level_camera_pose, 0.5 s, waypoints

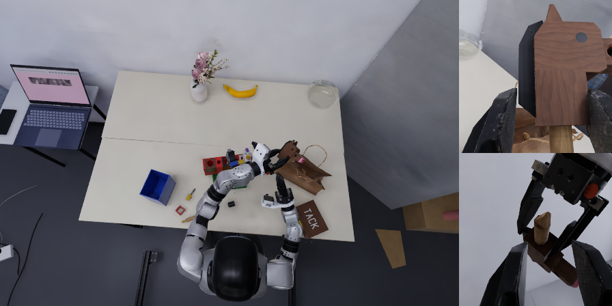R 186 865 236, -33 -59 74, -9 -76 -65, 31. L 195 813 303, 87 10 48, 48 -40 -78, 43. Camera 1124, 1 93 35, 100 -1 0
R547716309467441574491424435031 L549703326587510548548460422043

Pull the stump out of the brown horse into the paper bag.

R544711316470436571499426433030 L549703326587510548548460422000
